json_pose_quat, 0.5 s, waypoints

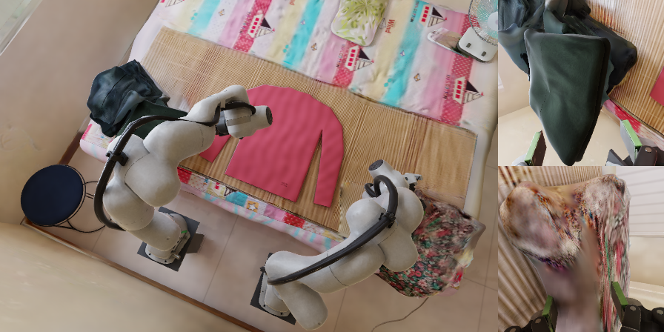R 503 -743 43, -21 -84 -50, -12 -49 87, 65. L 441 294 228, -23 80 -55, 14 -53 -84, 88. Camera 70 -92 1338, 25 11 -96, 38 -92 -1
{"right": {"position": [0.503, -0.743, 0.043], "rotation": [0.496, 0.859, -0.105, -0.063], "gripper": 0.065}, "left": {"position": [0.441, 0.294, 0.228], "rotation": [0.470, -0.872, -0.118, 0.069], "gripper": 0.088}}

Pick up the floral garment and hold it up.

{"right": {"position": [0.503, -0.743, 0.036], "rotation": [0.497, 0.859, -0.105, -0.062]}, "left": {"gripper": 0.087}}
